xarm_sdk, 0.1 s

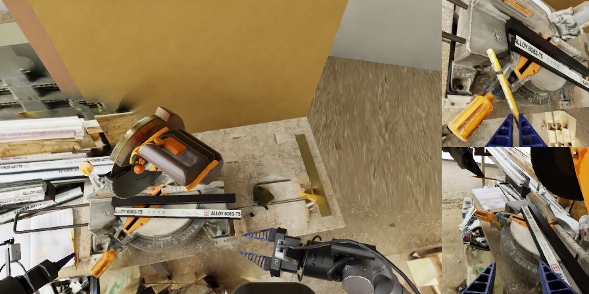R 292 0 277, 25 95 -18, 96 -22 14, 43. L 282 488 208, 70 -45 -56, 10 -71 69, 8. Camera 67 56 1196, 50 0 -87, -1 -100 -1
right.set_servo_cartesian([291.6, 0.3, 277.2, 142.2, -76.7, 114.1])
right.set_gripper_position(352)
left.set_servo_cartesian([281.6, 487.6, 207.6, 128.9, -27.1, 37.3])
left.set_gripper_position(64)

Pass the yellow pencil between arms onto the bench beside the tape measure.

right.set_servo_cartesian([291.6, 0.3, 277.3, 142.1, -76.6, 114.3])
right.set_gripper_position(342)
left.set_servo_cartesian([286.9, 474.7, 206.6, 126.3, -23.8, 39.4])
left.set_gripper_position(27)
